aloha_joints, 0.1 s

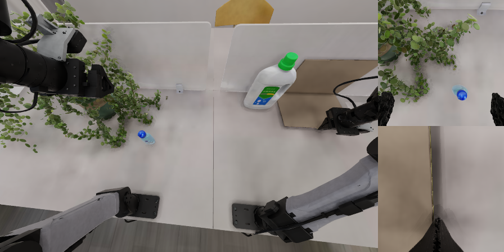R joints -42 128 100 -58 -5 48, 339 -512 20, 11 3 -99, -99 1 -11, 1. L joints 12 76 98 -83 7 11, 276 271 303, 48 -2 -88, -2 -100 1, 94. Camera 65 -3 549, 43 8 -90, 8 -100 -5
[0.212, 1.330, 1.710, -1.453, 0.120, 0.193, 1.00, -0.735, 2.233, 1.748, -1.021, -0.094, 0.843, 0.01]

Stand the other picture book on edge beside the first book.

[0.212, 1.330, 1.710, -1.453, 0.120, 0.193, 1.00, -0.750, 2.071, 1.668, -0.831, -0.288, 0.826, 0.02]
